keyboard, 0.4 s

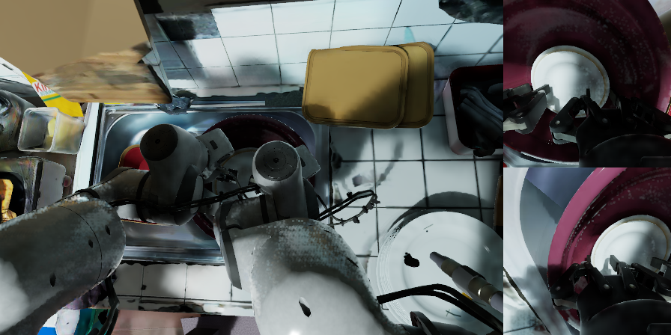R -58 877 151, -6 100 3, -97 -6 24, 50. L -210 871 195, 8 100 4, -97 7 25, 52. Camera 916, -14 96 24, 99 14 0

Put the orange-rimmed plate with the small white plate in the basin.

R> d1 f1 w1 L> f2 x1
